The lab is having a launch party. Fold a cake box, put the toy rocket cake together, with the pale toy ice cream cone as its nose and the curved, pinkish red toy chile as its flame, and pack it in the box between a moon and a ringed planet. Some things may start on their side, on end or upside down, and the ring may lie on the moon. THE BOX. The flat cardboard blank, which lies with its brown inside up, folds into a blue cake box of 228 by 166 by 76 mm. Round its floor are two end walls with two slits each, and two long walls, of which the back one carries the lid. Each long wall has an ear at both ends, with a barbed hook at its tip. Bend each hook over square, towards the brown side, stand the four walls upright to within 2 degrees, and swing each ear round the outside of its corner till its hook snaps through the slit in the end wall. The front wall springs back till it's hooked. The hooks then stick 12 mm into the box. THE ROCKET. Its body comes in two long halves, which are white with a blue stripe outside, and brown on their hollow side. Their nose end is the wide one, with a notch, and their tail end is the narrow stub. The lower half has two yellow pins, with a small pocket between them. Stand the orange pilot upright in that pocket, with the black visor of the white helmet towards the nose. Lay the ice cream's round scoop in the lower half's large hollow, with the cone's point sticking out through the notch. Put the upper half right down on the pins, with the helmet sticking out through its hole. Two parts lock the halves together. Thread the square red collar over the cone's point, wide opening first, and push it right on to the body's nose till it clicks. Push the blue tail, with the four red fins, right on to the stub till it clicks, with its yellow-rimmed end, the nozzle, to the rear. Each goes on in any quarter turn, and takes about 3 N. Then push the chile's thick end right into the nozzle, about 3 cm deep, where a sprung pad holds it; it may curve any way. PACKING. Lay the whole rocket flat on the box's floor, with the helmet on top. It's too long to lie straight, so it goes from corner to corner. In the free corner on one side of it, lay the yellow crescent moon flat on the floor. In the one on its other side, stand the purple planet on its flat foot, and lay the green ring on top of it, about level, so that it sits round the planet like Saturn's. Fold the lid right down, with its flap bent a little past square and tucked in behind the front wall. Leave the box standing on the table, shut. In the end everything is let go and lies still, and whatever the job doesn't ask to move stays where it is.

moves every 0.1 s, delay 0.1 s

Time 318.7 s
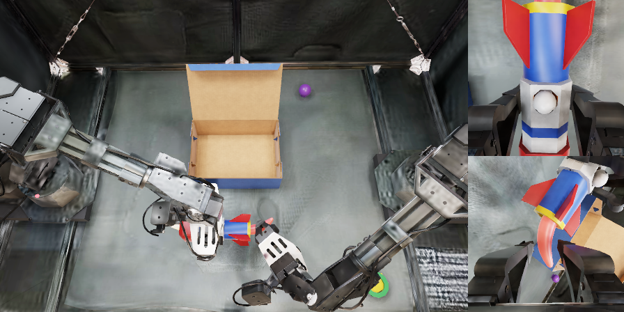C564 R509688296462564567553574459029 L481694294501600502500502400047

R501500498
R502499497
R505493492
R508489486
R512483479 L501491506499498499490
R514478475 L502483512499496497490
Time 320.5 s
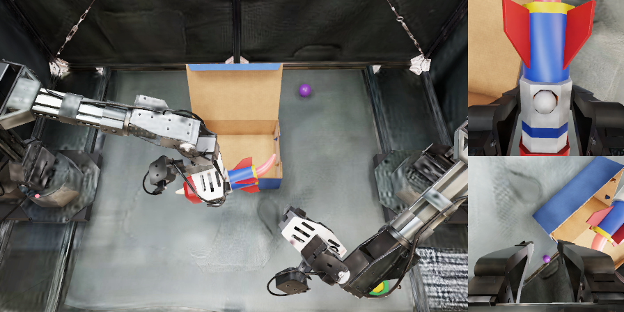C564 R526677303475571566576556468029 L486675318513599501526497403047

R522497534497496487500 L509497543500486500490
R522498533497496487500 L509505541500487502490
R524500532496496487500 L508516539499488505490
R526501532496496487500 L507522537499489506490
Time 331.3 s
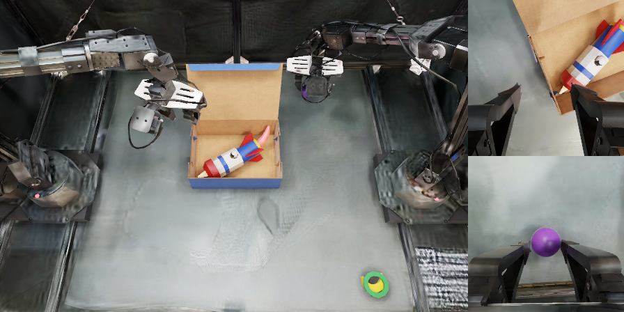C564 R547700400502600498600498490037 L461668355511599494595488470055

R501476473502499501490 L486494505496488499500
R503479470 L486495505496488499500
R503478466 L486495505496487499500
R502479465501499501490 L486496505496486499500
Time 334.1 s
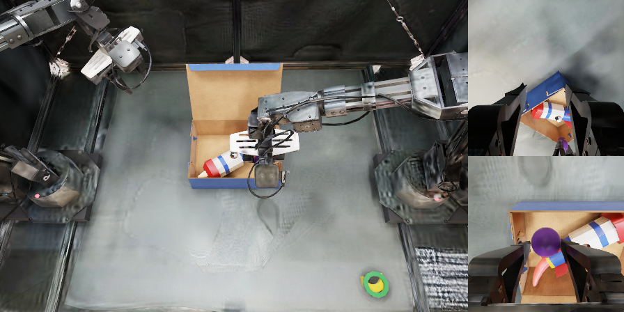C564 R510686336503600500600497501037 L434660375528595488561492579042

R494495503 L499505509494492500500
R495496502 L498504510495492500500
R497498502 L500503510496492500500
R498498502 L501502509497493499500
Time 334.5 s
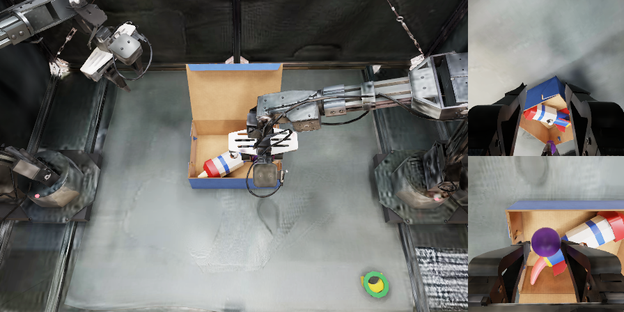C564 R509685336501600500600499501037 L432661377529595486553497585042

L501502508497494499500
L501502509496493499500
L501502509496494500500
L502501507498497500500
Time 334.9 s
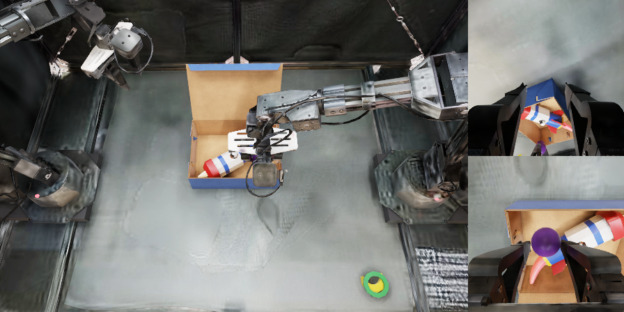C564 R508685336501600500600499501037 L431662379530594485545499589042

L503500504
L504500503
L504500503
L504500503
L504500503
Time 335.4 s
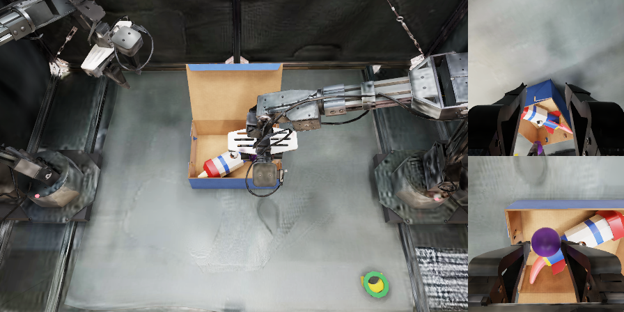C564 R508685336501600500600499501037 L430662380530594485544500590042

L503501502
L502500500
hold
hold
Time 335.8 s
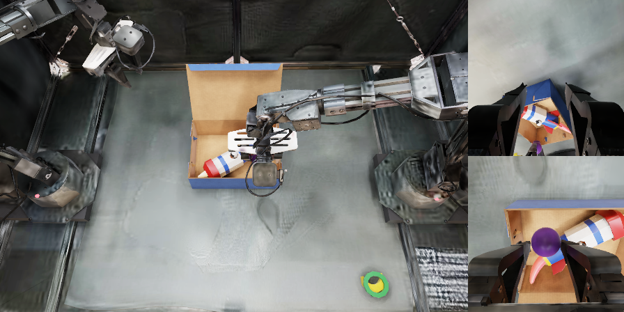C564 R508685336501600500600499501037 L431662380530594485544501590042

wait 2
R499504500
R499509500
R499521500501500500490
R501532499
R502537499
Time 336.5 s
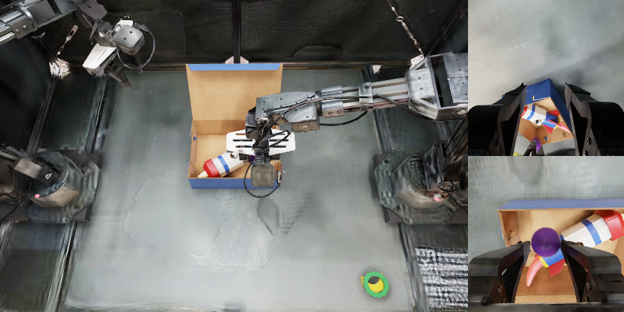C564 R507688336499600501600501500037 L431662381530594485544501590042

R504535499
R504530499
R505520499
R505517499
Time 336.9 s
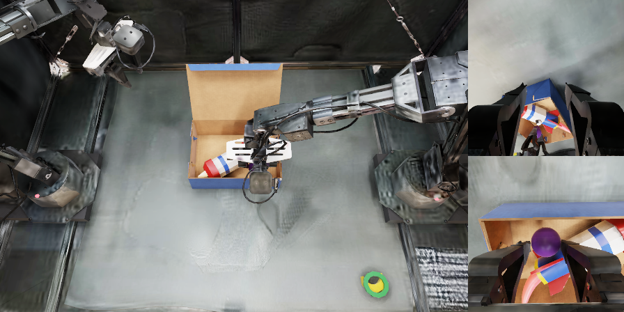C564 R506697337499600501600501500037 L431662381530594485544501590042

R505516498
R506517499
R506516499
R506512499
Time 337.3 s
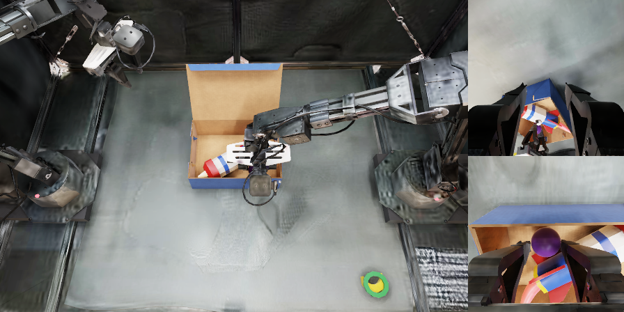C564 R506701337499600501600501500037 L431662381530594485544501590042

R505511499
R505512499
R506512499
R506511498
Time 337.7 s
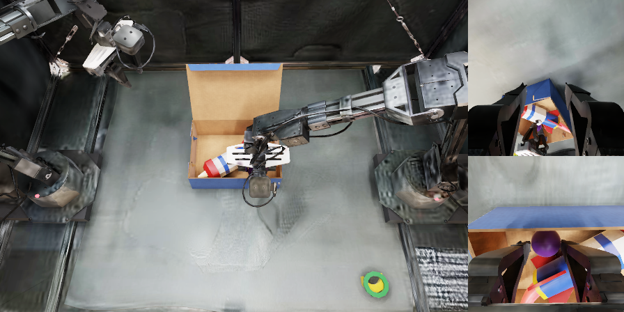C564 R506703337499600501600501500037 L431662381530594485544501590042

R506511499
R506509499
R506507499
R506506498
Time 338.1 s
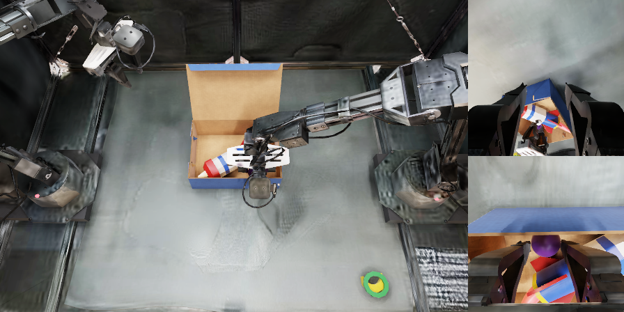C564 R506705337499600501600501500037 L431662381530594485544501590042

R506505499
R506505499
R504504499
R503503498
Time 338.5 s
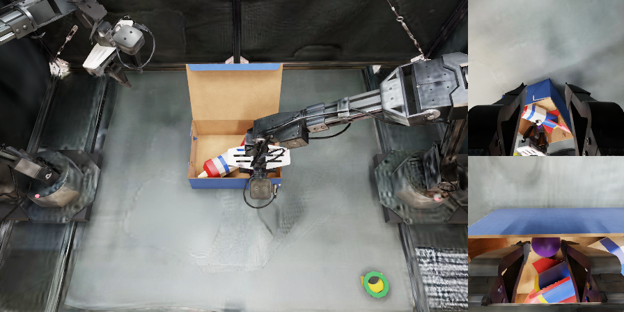C564 R507706336500600501600500500037 L431662381530594485544501590042

R502501499
hold
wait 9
R499500499500500500514
hold
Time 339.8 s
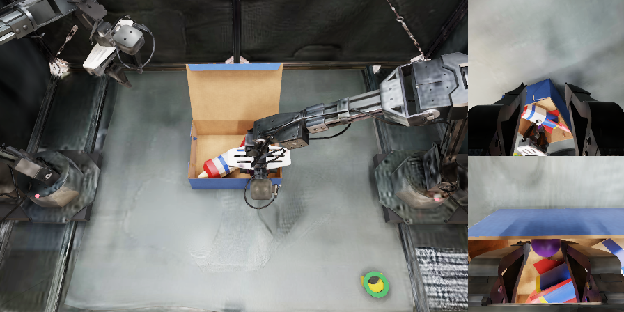C564 R508706336500600501600500501039 L431662381530594485544501590042

hold
R499500500500500500494
R499497501500500500493
R499494500
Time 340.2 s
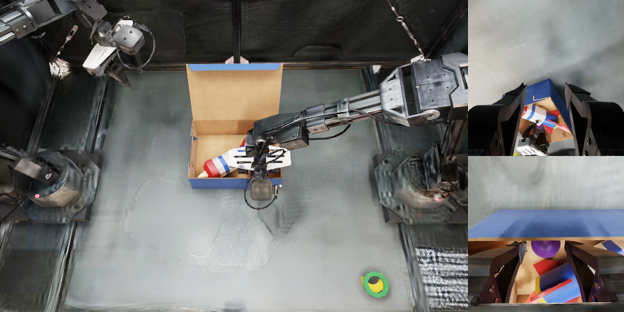C564 R508706336501600501600499501045 L431662381530594485544501590042

R498484501
R496474500
R494463500
R493457501500500503500
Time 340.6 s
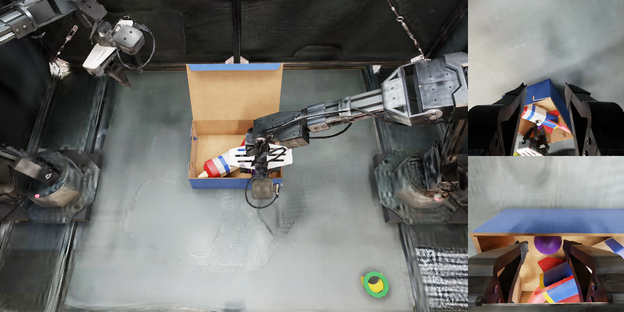C564 R509703336504600501600496501043 L431662381530594485544501590042

R493455501500500503500
R494455500500499503500
R501462492499496503500
R508469482498493502500
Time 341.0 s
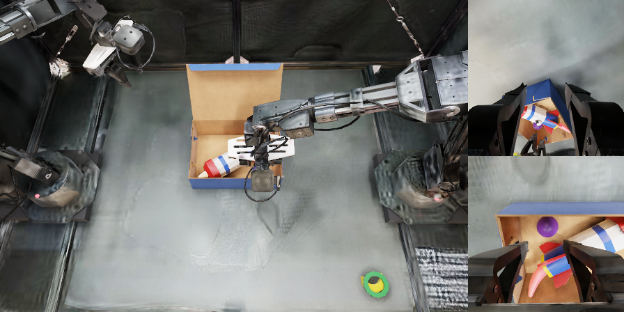C564 R509691336504600501600496501043 L431662381530594485544501590042

R516481474498489500500
R524491469497487499500
R526496469497487498500
R526497470497487499500
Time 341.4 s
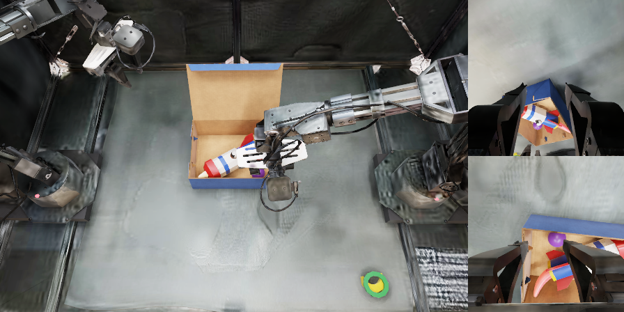C564 R515687327506600499599494514043 L431662381530594485544501590042

R527499470497486499500
R526499471497487499500
R525499471497486499500
R526500470497485499500
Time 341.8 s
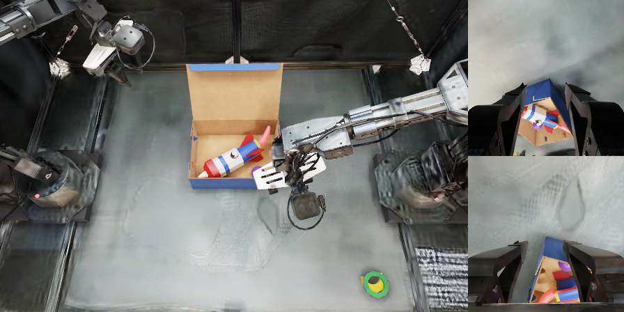C564 R525687317509600497595492530043 L431662381530594485544501590042

R523500473497487499500
R524500473497486499500
R525501471497485499500
R522500475497487499500
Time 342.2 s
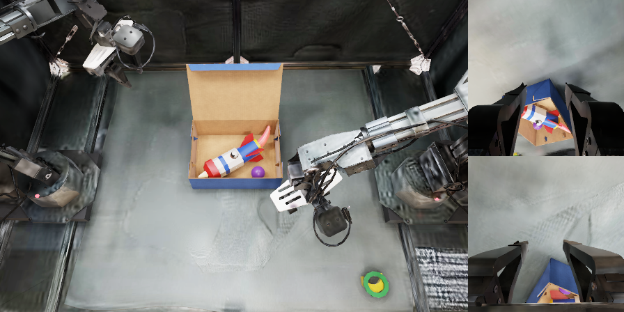C564 R534688307512599496588491546043 L431662381530594485544501590042

R523501474497486499500
R525501474497485499500
R520501478497487499500
R521501476497486499500
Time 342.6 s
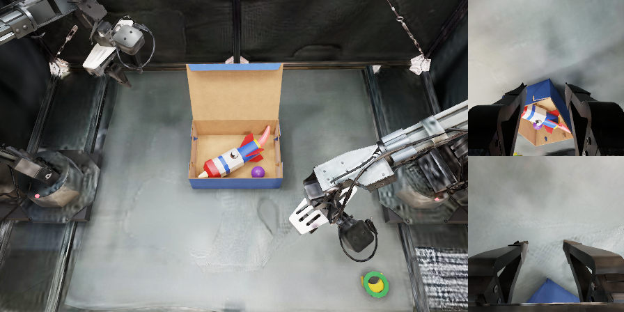C564 R543689297516599495577491563043 L431662381530594485544501590042

R523502474497484499500
R518501478498487499500
R521502478497486499500
R524502476497484499500
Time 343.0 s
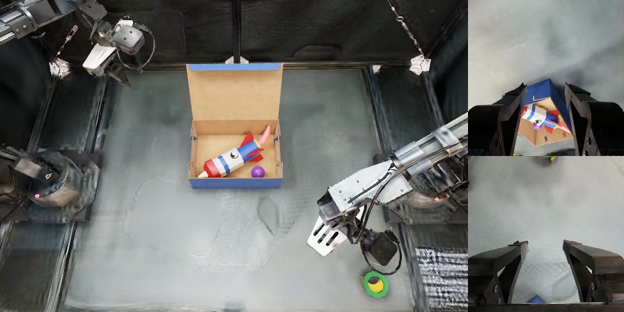C564 R549690290518598495567492574043 L431662381530594485544501590042

R519501481497488499500
R520501478497487499505
R523502476497484499505
R518502481498487499500
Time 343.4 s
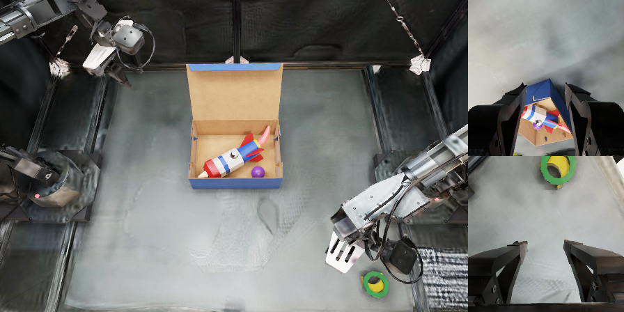C564 R556691283520598495553493584046 L431662381530594485544501590042

R520501479498486499508
R523502476498484498508
R518502481498488499500
R521503480498487498506
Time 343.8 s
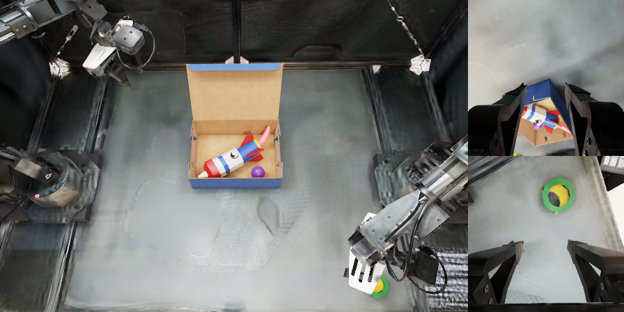C564 R564691275522598497537495593055 L431662381530594485544501590042

R521504480498486498505
R519504482498487498500
R516504483498489498500
R514503485499490499500
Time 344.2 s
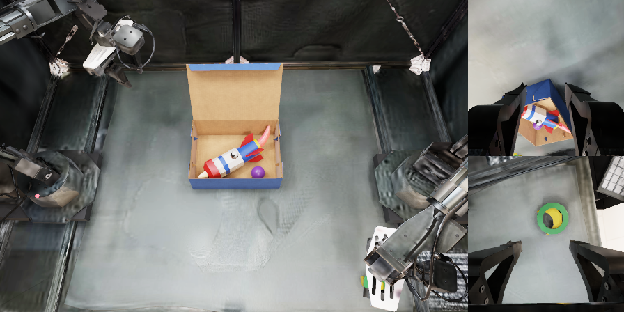C564 R570692268524597498522497597059 L431662381530594485544501590042

R513503485499491499500
R510501485498492499500
R507500487498494499500
R505500489498495500500
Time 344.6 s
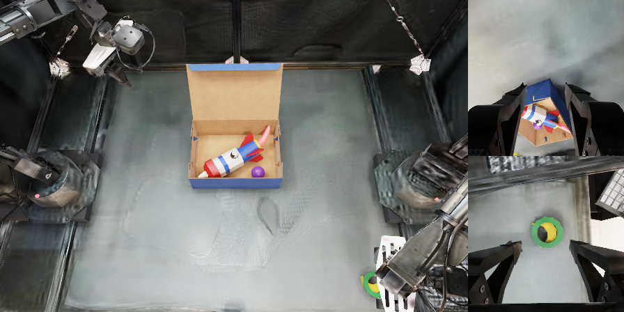C564 R575693265525597500512497599059 L431662381530594485544501590042

R504500490499495500500
R504500490499495500500
R504500490499496500500
R505500490498495500500
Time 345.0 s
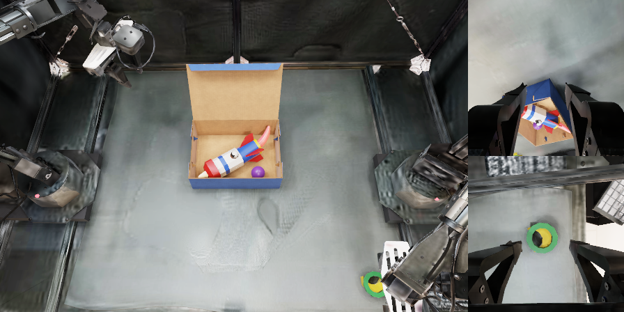C564 R577693262525597500507498600059 L431662381530594485544501590042

R502500492498497500500
R500500495
R499500496
R498499496
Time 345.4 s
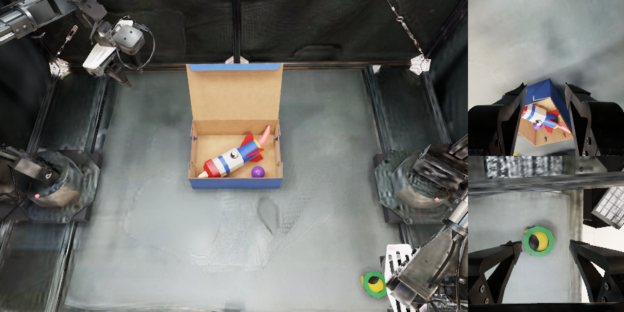C564 R579693261525597500504499600059 L431662381530594485544501590042

R498499496
R498499496
R499499497
hold
hold
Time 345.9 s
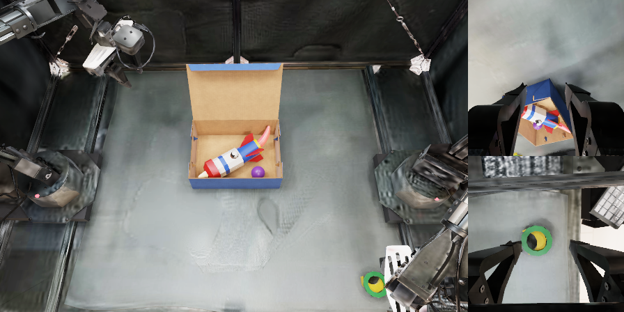C564 R578693260525597500503499600059 L431662381530594485544501590042

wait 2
R500502502
R499504502
R499506503
R498509505
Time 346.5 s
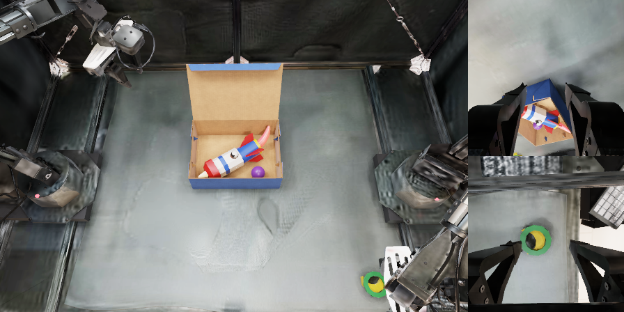C564 R578693260525597499503500600059 L431662381530594485544501590042

R499509507
R499509508
R498510508
R498510508
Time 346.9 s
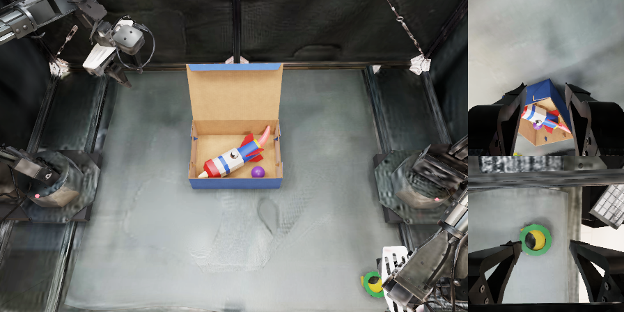C564 R578695260525597499502501600059 L431662381530594485544501590042

R498510509
R498510509
R499510509
R499509509
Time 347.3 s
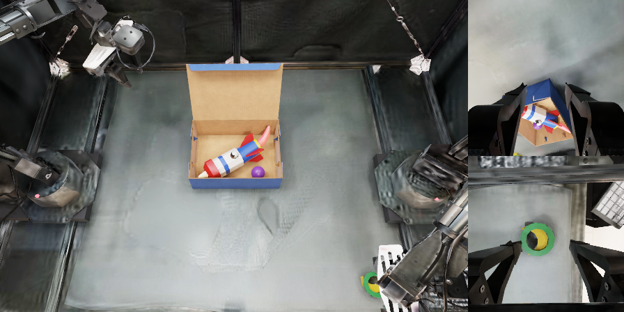C564 R577698261525597499502501600059 L431662381530594485544501590042

R499510509
R499510509
R499510508
R500510508
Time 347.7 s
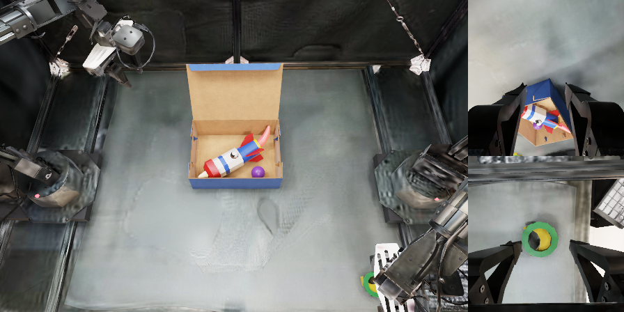C564 R576700262525597499502501600059 L431662381530594485544501590042

R500508507
R500509506
R501510506
R501508506
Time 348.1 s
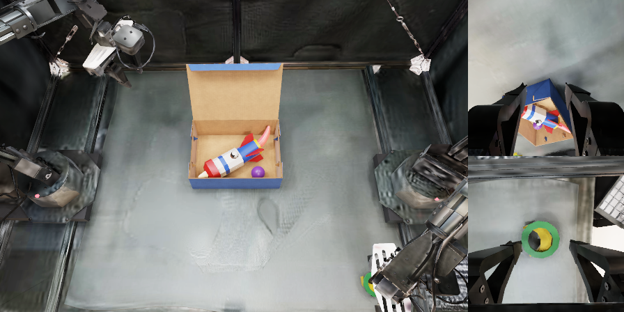C564 R576702262525597499502501600059 L431662381530594485544501590042

R501508506
R501510506
R500510505
R501510506
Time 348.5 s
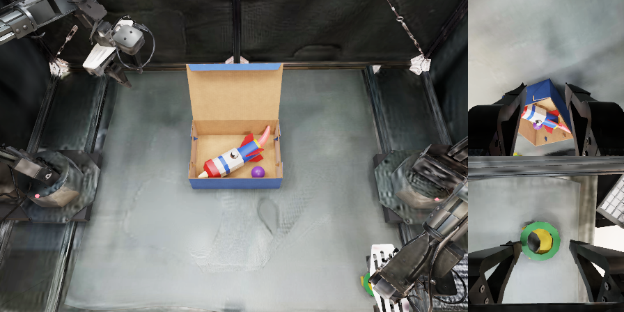C564 R576704262525597499502501600059 L431662381530594485544501590042

R501509506
R501509507
R501507506
R500500500500500500500
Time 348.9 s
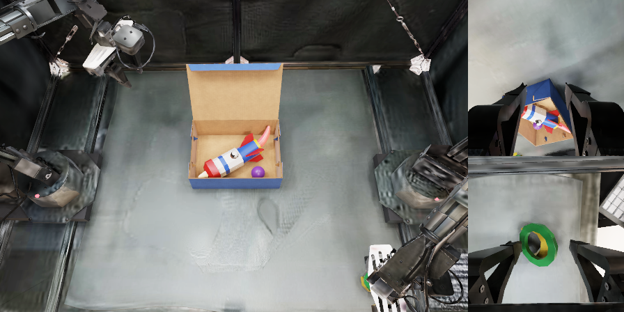C564 R576706263525597499502501600060 L431662381530594485544501590042

R500500500
hold
hold
hold
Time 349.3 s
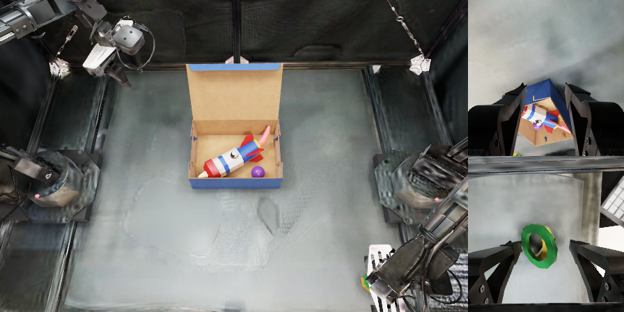C564 R576706263525597499502500600060 L431662381530594485544501590042

hold
R500500501
R500499500
R500498501
R500496501
R499495501
R500494501
R499493502
R499494504500501501500
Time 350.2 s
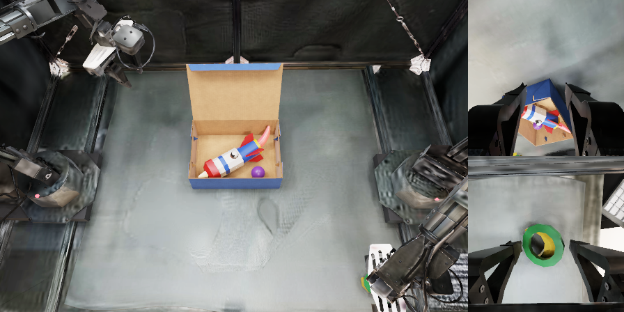C564 R576706263526597500502500600060 L431662381530594485544501590042

R500496505
R501497505501502500500
R501498505
R500499505
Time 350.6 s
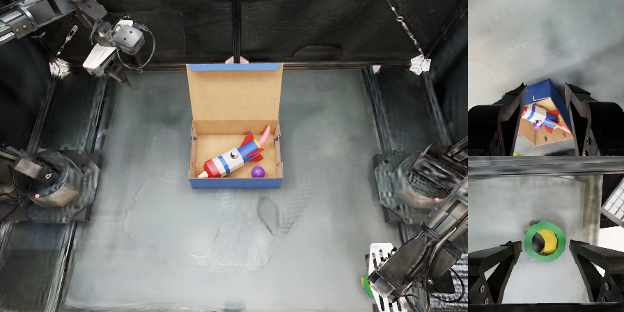C564 R576705264526597500502500600060 L431662381530594485544501590042

R500499504
R500499504
R500499504
R500499503
R500499502
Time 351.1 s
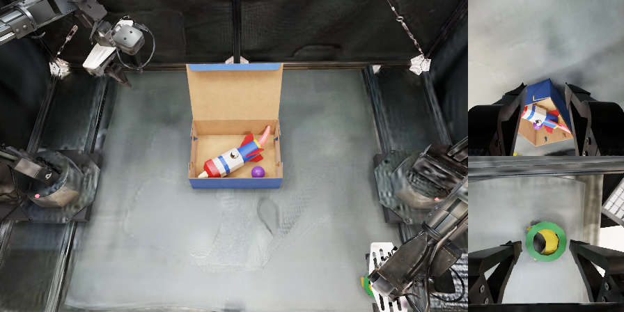C564 R576705264525597500502499600060 L431662381530594485544501590042

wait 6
R500501499
R500501497
R500501496
R500501497
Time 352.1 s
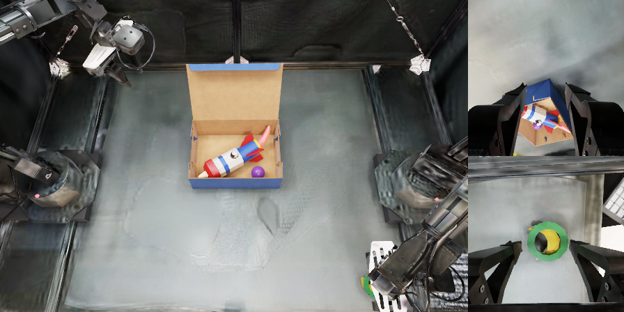C564 R576704265525597500503499600060 L431662381530594485544501590042

R500501496
R500502496
R500502496
R500502497
R500501496
R500501496
R499500496
R500500497
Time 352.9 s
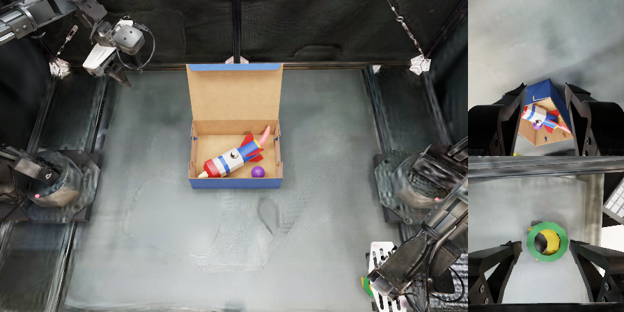C564 R576705264526597500504499600060 L431662381530594485544501590042

hold
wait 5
R500501500
hold
R501503500
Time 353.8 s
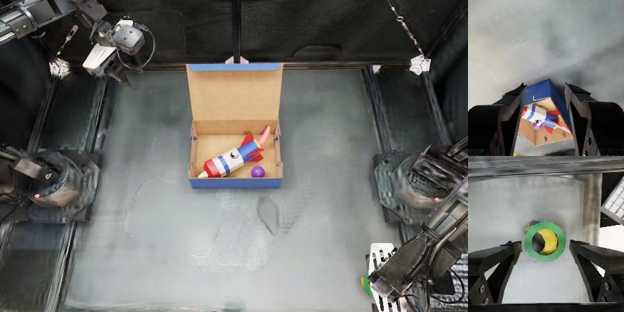C564 R576705264525597500503499600060 L431662381530594485544501590042

R501504500
R500505500
R500505501
R501505502
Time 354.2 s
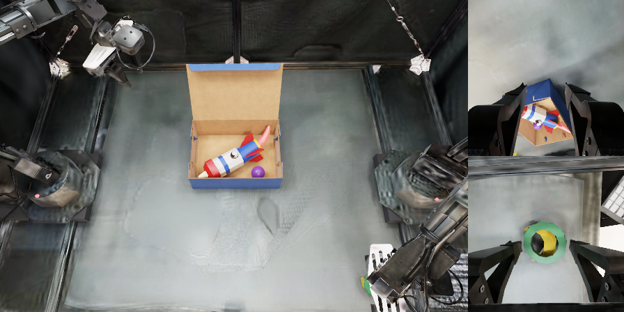C564 R576706263525597500504499600060 L431662381530594485544501590042

R501505501
R501505502
R502504503
R502503503
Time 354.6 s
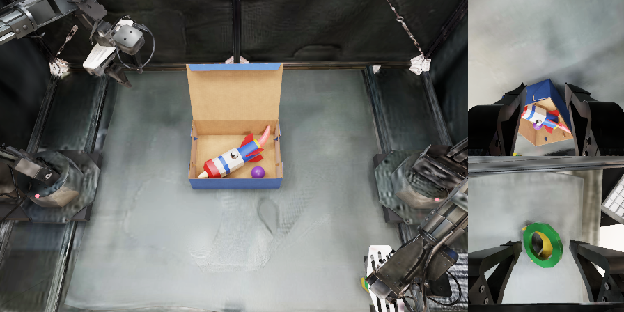C564 R575707263525597499504500600060 L431662381530594485544501590042

R502502503
R503503504
R503502503
R502502503
R501501502
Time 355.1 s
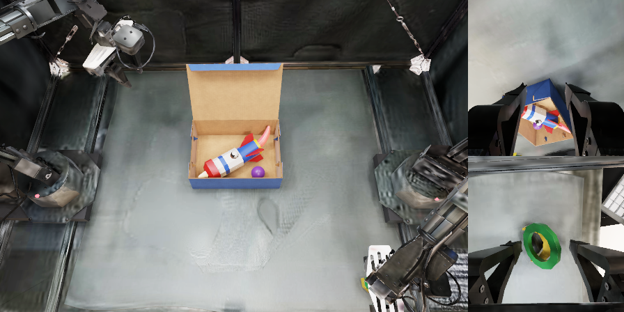C564 R575707263525597499504500600060 L431662381530594485544501590042

R501501502
hold
hold
hold
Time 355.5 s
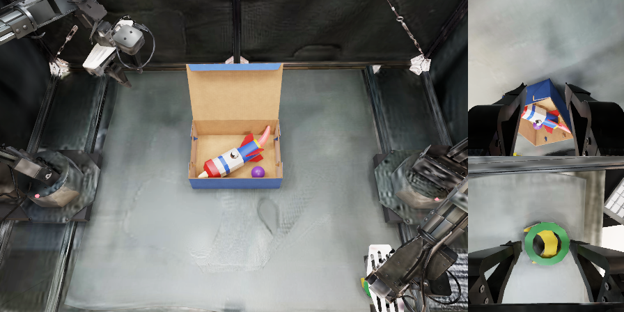C564 R576708263525597500503499600060 L431662381530594485544501590042

hold
R500500500500500500494
R500500499499500500494
hold
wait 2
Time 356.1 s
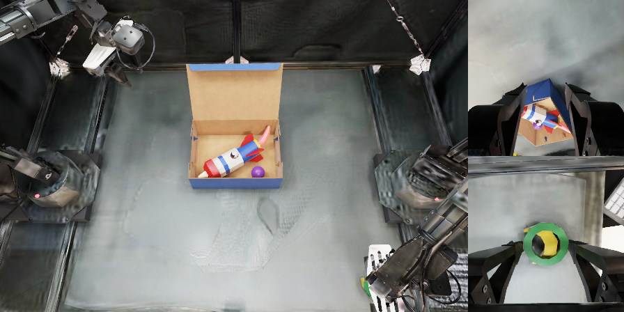C564 R576708263525597500503500600056 L431662381530594485544501590042

hold
R500499500500500500486
R499499501500500500486
R499499500500500500487
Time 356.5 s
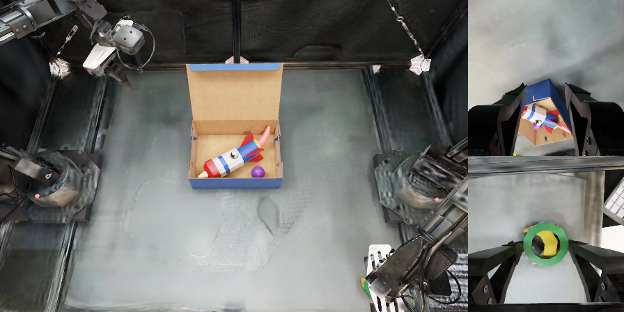C564 R576708263526597499503500600055 L431662381530594485544501590042

R500499500500500500487
R499499500500500500487
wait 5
R500497500
R500494500
R499484500
